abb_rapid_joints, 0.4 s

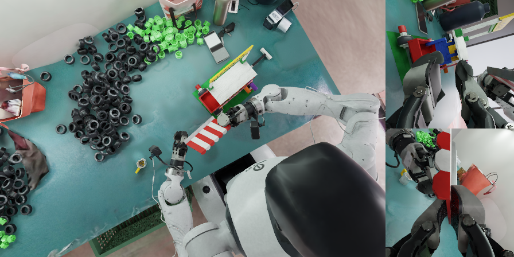R joints -53 -38 22 -102 -94 -7 -46, 296 8 280, 1 99 16, 71 -12 69, 3. L joints 117 -68 -88 -112 3 -24 -24, 336 157 208, 77 -64 -5, -19 -30 94, 13. Camera 296 130 1265, 4 -2 -100, -48 -88 0
T_ROB_R: MoveAbsJ [-52.8,-37.9,21.7,-102.1,-93.6,-7.3,-45.7], vmax, fine, tool0;
T_ROB_R: g_MoveTo 3.0;
T_ROB_L: MoveAbsJ [117.2,-68.4,-88.1,-112.0,2.6,-23.8,-24.3], vmax, fine, tool0;
T_ROB_L: g_MoveTo 13.1;

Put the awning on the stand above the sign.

T_ROB_R: MoveAbsJ [-45.3,-32.6,22.9,-97.5,-96.7,-16.6,-52.3], vmax, fine, tool0;
T_ROB_R: g_MoveTo 0.0;
T_ROB_L: g_MoveTo 13.9;
